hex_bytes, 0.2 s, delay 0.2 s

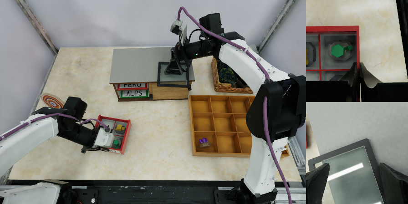R 55 527 477, -86 47 22, 35 22 91, 80. L -185 652 175, 70 70 -15, -18 -4 -98, 4. Camera 709, -2 87 50, 100 2 0

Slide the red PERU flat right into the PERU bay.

81381781072E7D086F15A9037C78618257FD7CDFFF
